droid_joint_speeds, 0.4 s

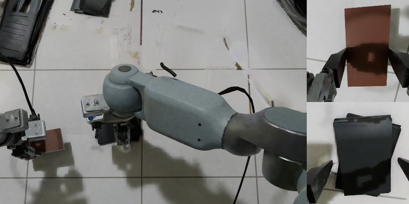R joints -20 92 -59 53 -9 -39 -49, 364 130 18, -3 13 -99, 97 24 0, 92. L joints 5 -24 87 -90 -32 13 20, 298 319 63, 7 -25 -97, -97 -25 0, 54. Camera 102 18 1187, 27 2 -96, 6 -100 0

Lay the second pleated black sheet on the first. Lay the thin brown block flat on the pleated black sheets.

[-0.09, -0.51, 0.28, 0.82, -0.21, -0.10, -0.08, 0.05, -0.05, -0.06, 0.01, -0.01, 0.11, 0.03, 0.07, 0.57]
